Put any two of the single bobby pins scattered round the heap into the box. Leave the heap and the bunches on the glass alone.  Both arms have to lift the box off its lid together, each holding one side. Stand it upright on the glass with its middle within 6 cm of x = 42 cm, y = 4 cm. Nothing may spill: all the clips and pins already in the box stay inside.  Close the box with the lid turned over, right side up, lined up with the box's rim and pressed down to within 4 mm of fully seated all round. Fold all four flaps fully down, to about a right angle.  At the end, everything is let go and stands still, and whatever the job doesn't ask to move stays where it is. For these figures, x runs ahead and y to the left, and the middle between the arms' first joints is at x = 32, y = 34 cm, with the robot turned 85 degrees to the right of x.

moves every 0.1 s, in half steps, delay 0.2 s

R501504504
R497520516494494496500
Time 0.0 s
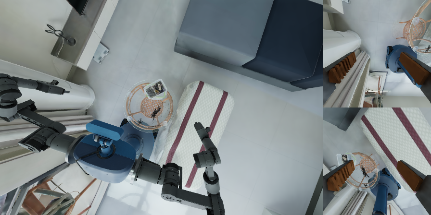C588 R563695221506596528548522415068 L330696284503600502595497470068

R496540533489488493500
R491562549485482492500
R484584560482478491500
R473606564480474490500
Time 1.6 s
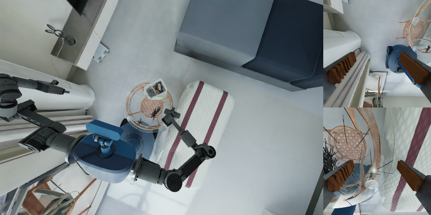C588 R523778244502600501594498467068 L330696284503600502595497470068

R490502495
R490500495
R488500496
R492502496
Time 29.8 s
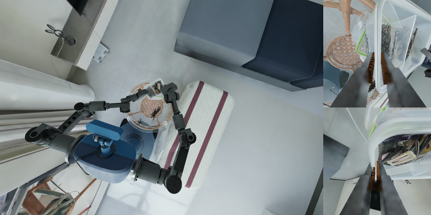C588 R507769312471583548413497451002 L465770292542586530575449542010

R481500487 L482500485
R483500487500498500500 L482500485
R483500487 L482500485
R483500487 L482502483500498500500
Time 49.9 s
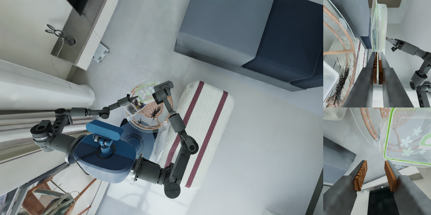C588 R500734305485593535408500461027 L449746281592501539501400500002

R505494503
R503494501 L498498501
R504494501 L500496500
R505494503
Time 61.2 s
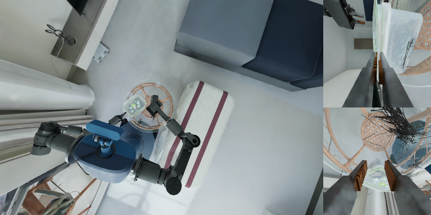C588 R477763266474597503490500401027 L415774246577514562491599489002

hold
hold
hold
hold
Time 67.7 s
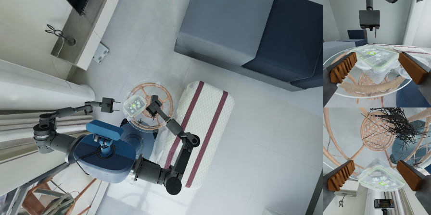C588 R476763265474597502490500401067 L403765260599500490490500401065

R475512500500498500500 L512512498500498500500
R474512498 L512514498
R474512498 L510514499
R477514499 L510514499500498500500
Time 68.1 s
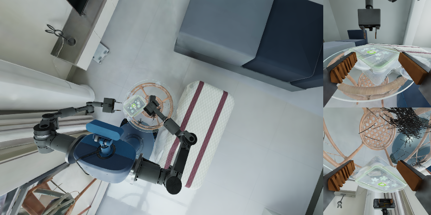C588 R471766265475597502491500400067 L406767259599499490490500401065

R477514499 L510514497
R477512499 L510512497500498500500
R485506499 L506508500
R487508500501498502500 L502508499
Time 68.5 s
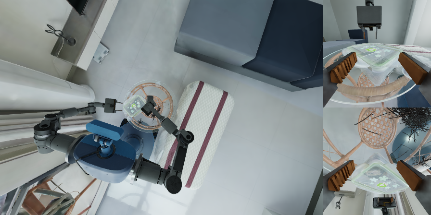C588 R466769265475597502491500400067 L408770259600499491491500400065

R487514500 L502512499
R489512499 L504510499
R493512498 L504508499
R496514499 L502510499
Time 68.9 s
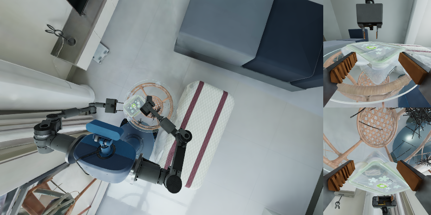C588 R463771265474597502491500400067 L408772259600500492492500400065

R496514499 L500510500
R496510501 L500506500
R498510501 L502506499
R498510501 L502510499
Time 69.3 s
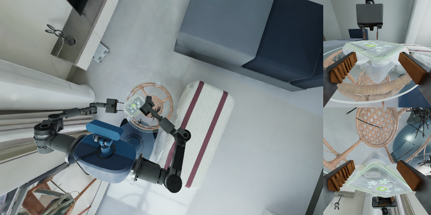C588 R463773265474597502491500400067 L409774259600500492492500400065

R497508499 L502510499
R497508499 L502508499
R498506501 L502504499
R496504501 L504504499
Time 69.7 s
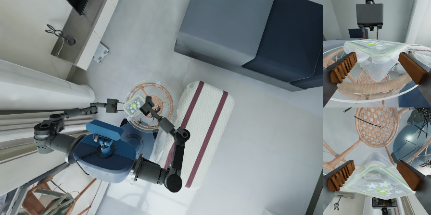C588 R462775265474597502491500400067 L409776259600500492492500400065

R496504501 L504506499
R496504499 L504506499
R496504499 L504504499
R496504499 L504504499
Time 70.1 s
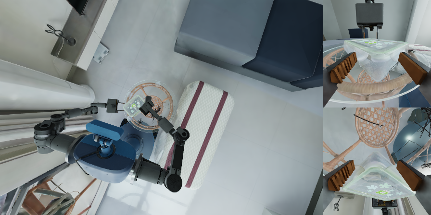C588 R462776265474597502491500400067 L410777259600500492492500400065

R496504501 L502504499
R496504501 L502504499
R496502499 L504504499
R496500499 L504504499
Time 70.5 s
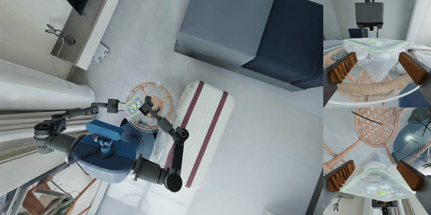C588 R461777265474597502491500400067 L410778259600500492492500400065

R496502501 L504502499
R496502501 L504502501
R496502501 L504502501
R496502499 L504502499
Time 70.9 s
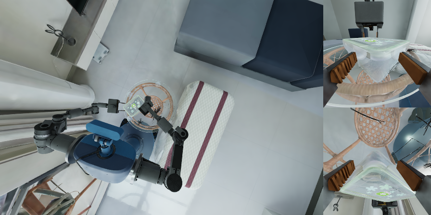C588 R460778265474597502491500400067 L411778259600500492492500400065

R494502500 L504502499
R496500501 L504502499
R498500501500500500495 L502502499498500501495
R500500500500500500495 L500500500500498500495
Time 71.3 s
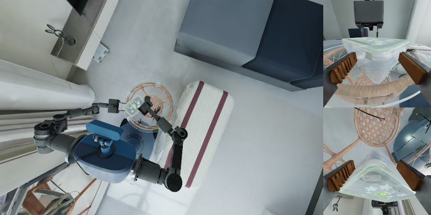C588 R459778265474597502491500400067 L412779259600500492492500400065

R500500500500500500495 L500500500499498498495
R500500500500500500495 L500500500500500500495
R498500501500500500495 L500500500500500500495
R500500500500500500495 L500500500500500500495
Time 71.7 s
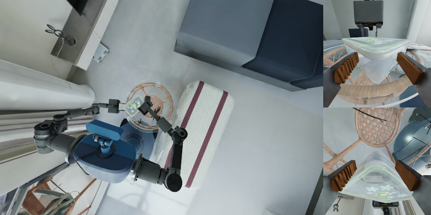C588 R460778266475597503491500400061 L412779258600499492492500400059

R499500498500500500495 L500500500500500500495
R500500500500500500495 L500500500500500500508
R498500501500500500508
L500500500500500500495
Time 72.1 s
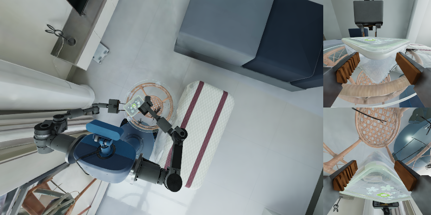C588 R460778266475597503491500400059 L412779258600500492492500400055

L500500500500500500495
L500500500500500500495
L500500500500500500495
L500500500500500500495
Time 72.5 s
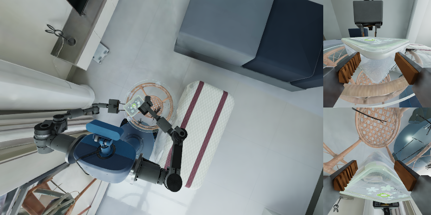C588 R460778266475597503491500400059 L412779258600500492492500400053

L500500500500500500508
hold
hold
hold
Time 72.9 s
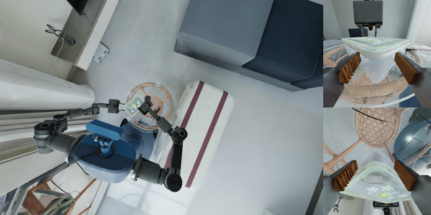C588 R460778266475597503491500400059 L412779258600500492492500400053

R500500500500500500514 L500500500500500500515
R500500500500500500509 L500500500500500500515
L500500500500500500505
hold
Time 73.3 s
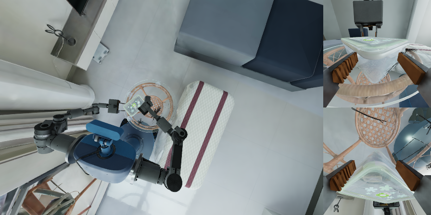C588 R460778266475597503490500400066 L412779258600500492492500400065

hold
hold
R508498499 L494496500
R516494499 L485494501
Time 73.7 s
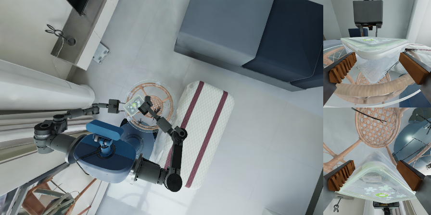C588 R460778266475597503490500400067 L412779258600500492492500400067

R521490499 L480488502
R525488498 L478486503
R523484499 L480484502
R521482499 L482482502
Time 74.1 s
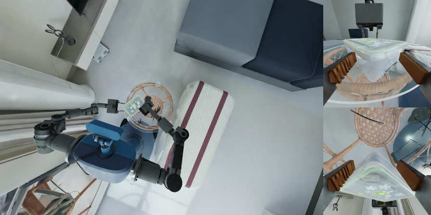C588 R461777265474596502492500400067 L409777258600499492492500400067

R519480500 L482478504
R517478501 L486476502
R515476501 L488476502
R513474500 L488476502
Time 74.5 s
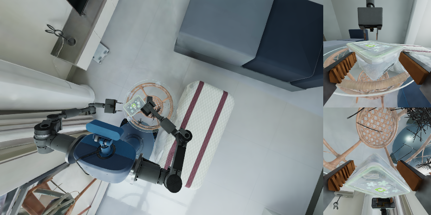C588 R465773264474596502493500400067 L406773258600499492492500400067

R513474500 L490476501
R511476501 L490476501
R511478501 L490478503
R509480501 L492480502
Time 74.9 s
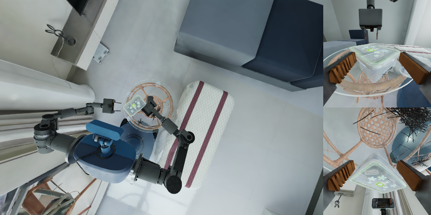C588 R467768264474596502493500400067 L404767258600499492492500400067

R507490502 L496490501
R504498501
hold
hold
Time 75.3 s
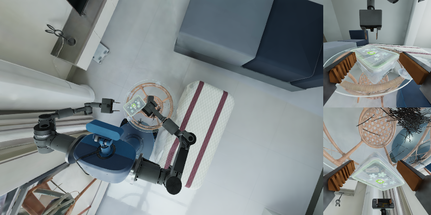C588 R468764264474596502493500400067 L403764259600499492492500400067

hold
hold
hold
hold
hold
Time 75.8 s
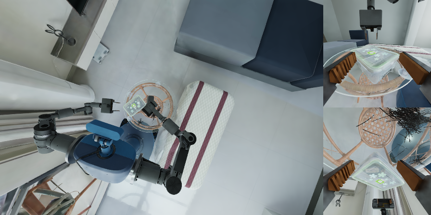C588 R468764264474596502492500400067 L403764259600499492492500400067

hold
hold
hold
hold
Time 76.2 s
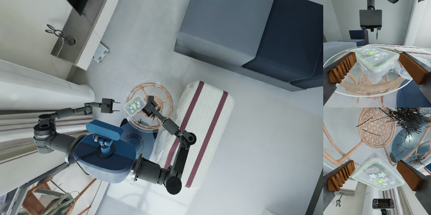C588 R468764264474596502492500400067 L403764259600499492492500400067

hold
hold
hold
hold
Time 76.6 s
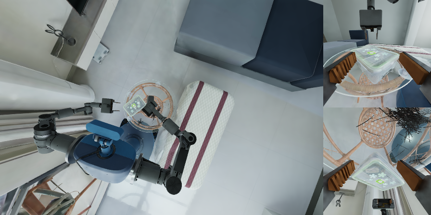C588 R468764264474596502492500400067 L403764259600499492492500400067

done
